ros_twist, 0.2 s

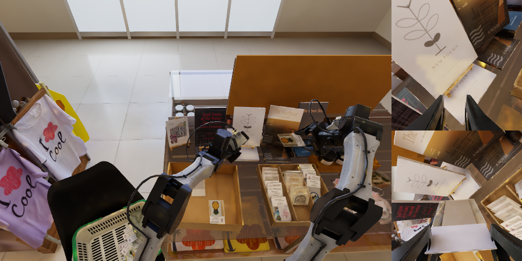R 435 -379 276, 59 33 -73, -56 -49 -67, 59. L 510 -165 153, 63 -65 -44, -77 -60 -22, 24. Camera -51 53 876, 67 -4 -74, -4 -100 2

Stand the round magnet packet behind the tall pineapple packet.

right_twist: {linear: {x: 0.000, y: -0.019, z: -0.023}, angular: {x: -0.41, y: 0.03, z: 0.34}}
right_gripper: {position: 0.053}
left_twist: {linear: {x: -0.035, y: 0.075, z: -0.042}, angular: {x: 0.07, y: 0.56, z: 0.42}}
left_gripper: {position: 0.025}
